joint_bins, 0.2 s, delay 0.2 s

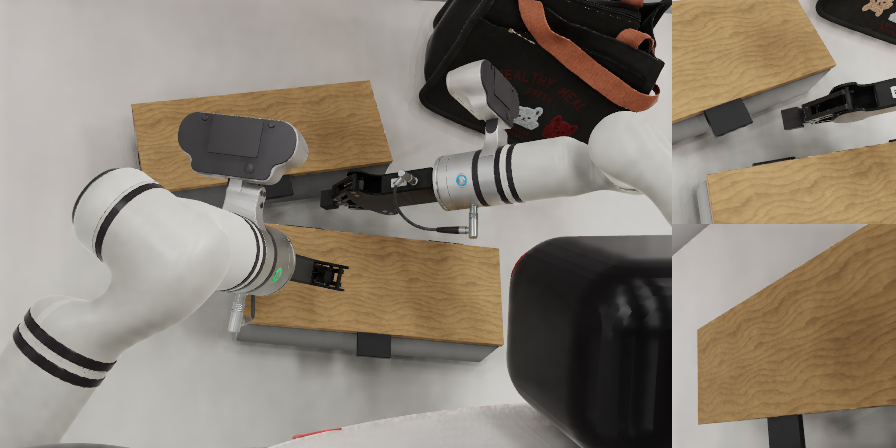R joints 38 111 -118 -51 -87 -44 182, 387 31 69, 20 73 -65, 4 -67 -74, 0. L joints -12 -110 108 119 137 87 -204, 273 65 138, 23 -47 -85, -36 -86 37, 0. Camera -2 196 863, 41 -19 -89, -9 -98 17

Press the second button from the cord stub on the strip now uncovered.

128 130 127 130 127 130 134 0 122 130 127 126 127 131 117 0
